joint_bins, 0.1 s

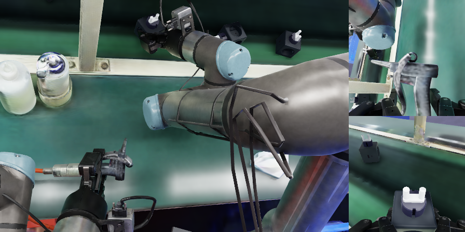R joints -57 -120 -128 26 105 -191, 551 -22 60, 46 60 -66, 78 -62 -3, 59. L joints -167 -84 -149 -21 141 -178, 147 -6 135, 79 0 -61, -58 -32 -75, 55. Camera -5 0 862, 38 -16 -91, 23 -94 27

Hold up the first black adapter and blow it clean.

128 128 128 129 128 129 54 128 128 128 128 128 128 41
